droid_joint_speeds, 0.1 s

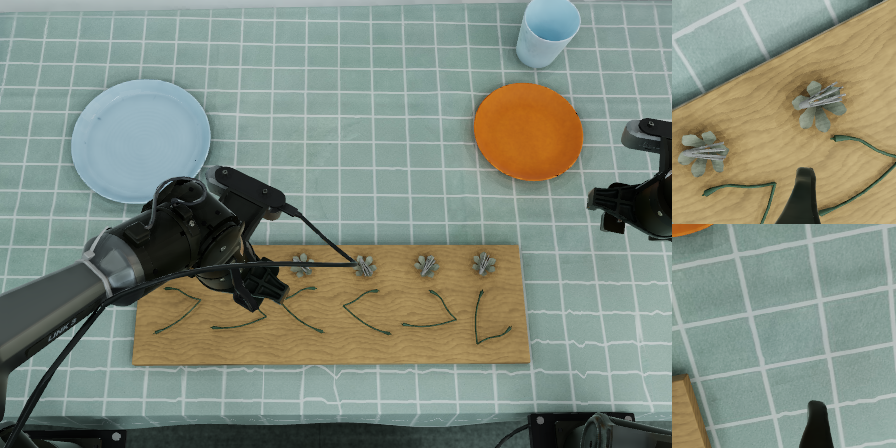R joints -13 86 -48 1 51 -7, 253 -357 101, 12 -3 -99, -23 -97 0, 49. L joints -42 93 -52 0 51 -15, 208 101 86, 6 -5 -100, -50 -87 2, 50. Camera -2 10 847, 34 -3 -94, -3 -100 2

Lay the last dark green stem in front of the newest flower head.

[0.00, 0.00, 0.00, 0.00, 0.00, 0.00, 0.50, 1.07, -0.33, 0.28, 0.00, 0.04, 0.28, 0.49]
